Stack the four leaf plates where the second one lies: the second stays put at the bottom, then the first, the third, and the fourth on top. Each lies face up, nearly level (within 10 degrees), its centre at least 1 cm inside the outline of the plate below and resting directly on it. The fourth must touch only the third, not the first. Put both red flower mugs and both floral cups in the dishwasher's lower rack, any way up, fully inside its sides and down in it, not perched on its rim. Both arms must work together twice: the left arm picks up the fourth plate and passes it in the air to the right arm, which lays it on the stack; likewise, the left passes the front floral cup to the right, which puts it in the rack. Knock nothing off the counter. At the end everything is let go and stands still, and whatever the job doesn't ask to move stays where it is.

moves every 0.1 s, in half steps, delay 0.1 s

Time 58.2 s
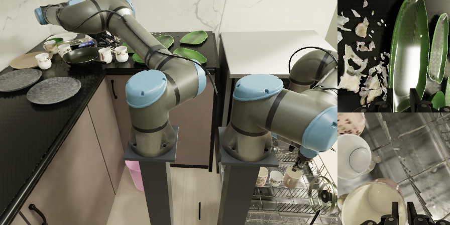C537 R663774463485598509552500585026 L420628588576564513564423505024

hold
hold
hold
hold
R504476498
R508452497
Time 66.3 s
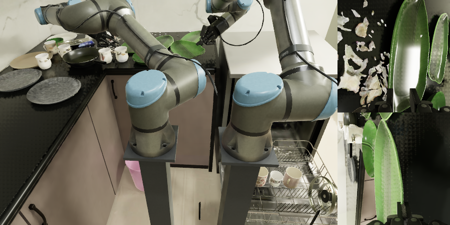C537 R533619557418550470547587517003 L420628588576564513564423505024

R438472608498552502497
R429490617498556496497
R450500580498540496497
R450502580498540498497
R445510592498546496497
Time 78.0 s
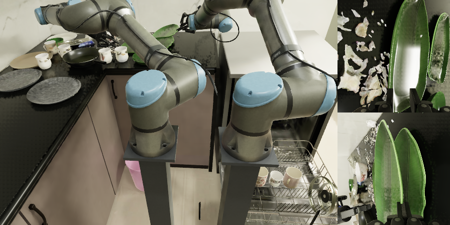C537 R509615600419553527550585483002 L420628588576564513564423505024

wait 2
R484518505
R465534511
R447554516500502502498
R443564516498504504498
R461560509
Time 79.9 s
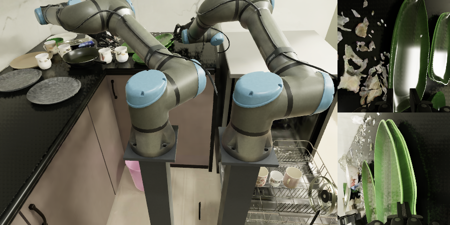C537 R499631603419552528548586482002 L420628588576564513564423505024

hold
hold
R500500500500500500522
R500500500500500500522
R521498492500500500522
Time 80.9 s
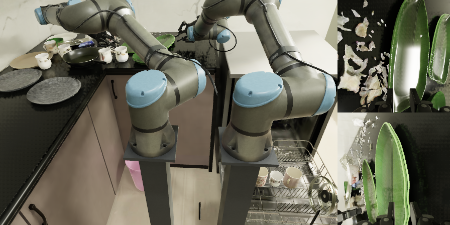C537 R510625599419552528548586481024 L420628588576564513564423505024

R518466495
R508478499
R500490500
R500490500
R500494500
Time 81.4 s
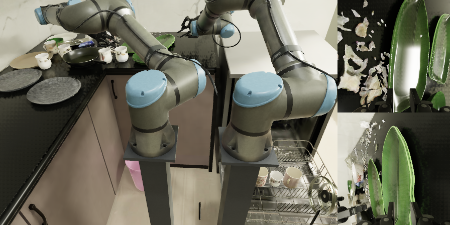C537 R512621598419552528548586481024 L420628588576564513564423505024

R500496502
hold
hold
hold
hold
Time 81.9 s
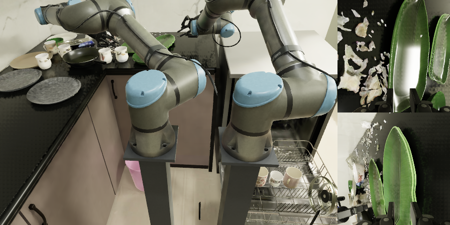C537 R512620598419551528548586482024 L420629588576564513564423505024

L502514502
L502530502
L502538502
L504536500500498500500
L510522501
L518512503
L522496506
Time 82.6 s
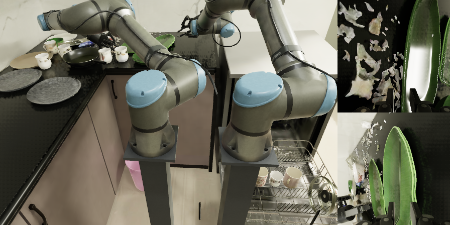C537 R512620598419551528548586482024 L421635588576564514564423505024

L524498506
L520498503
L516498505
L508498503
L504498502
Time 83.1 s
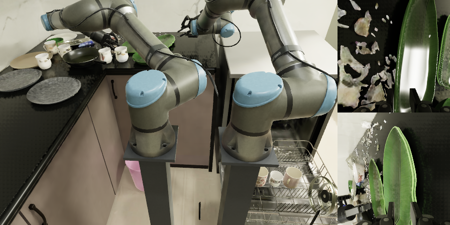C537 R512620598419551528548586482024 L425635589575564514564423505024

L500498500500500500488
L500498500500500500488
L498498500500500500483
L496498500502502500494
L496498500502500500488
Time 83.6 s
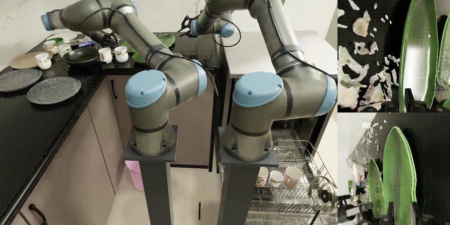C537 R512620598419551528548586482024 L425635589576564514564423505006

L496502500500500500494
L498504498498498500494
hold
L500504498
hold
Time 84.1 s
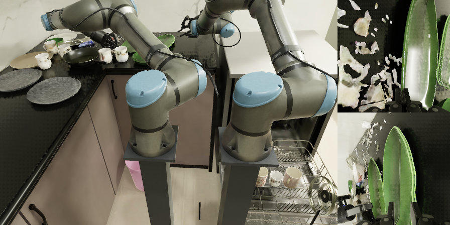C537 R512620598419551528548586482024 L425635589576564514564423505004

hold
hold
hold
R505484488 L498478500500500496497
R508468475500500504500 L496454500501500492497
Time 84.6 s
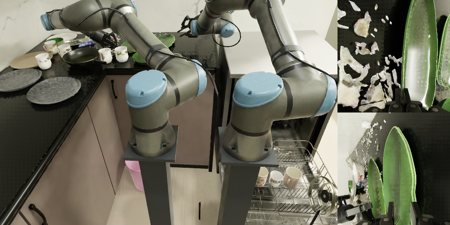C537 R512620598419552528548586482024 L424634589576564514564423506004

R516434451499500508500 L496420500501502488497
R521410437501498512500 L496406496501502486497
R526394426499498512500 L531404486499506484498
R526390424499498512500 L564418475497510484498
R523402432499498510500 L611438462495516486498
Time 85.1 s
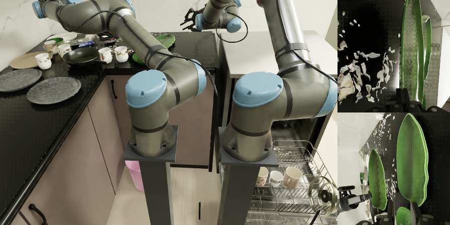C537 R517600582414545526541589481024 L431614585584554510554416504002

R519414439499498510500 L634446458497518488498
R513440457502498506500 L648454453497520488498
R510456469500500504500 L644454455497520488498
R505478486 L627460459497518490498
R502488494 L611466464499516490498
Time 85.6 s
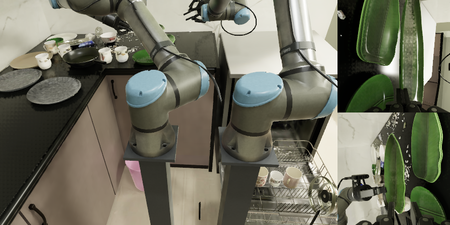C537 R520590574413541525537591481024 L459605576588547496547412500002

R500494498 L578474476498510494498
R500494498 L557480482498508494498
R500494498 L527488492
L514494497
hold
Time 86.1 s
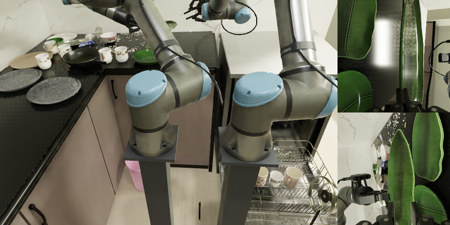C537 R520589574413541526537591481024 L470602572590543491543410498002

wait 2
R490514503
R478530504
R461552509498500500500
R453564511496500500500
R455558511
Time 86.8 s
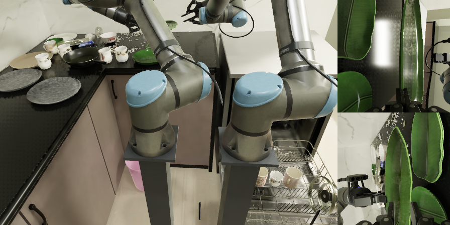C537 R514596575413541525537591480024 L471601572590543491543410498002

R461542509496498498500
R469528508
R469522508
R473520508
R473516508
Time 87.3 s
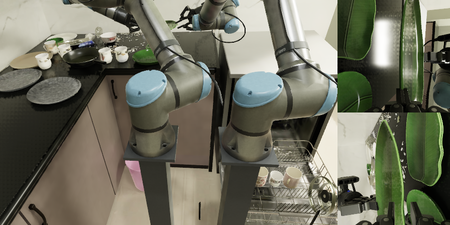C537 R507602577413543524538590479024 L471601572590543491543410498002

R484512505
R492508503
R500506502500500500476
R500506502500500500476
R500504500500500500476
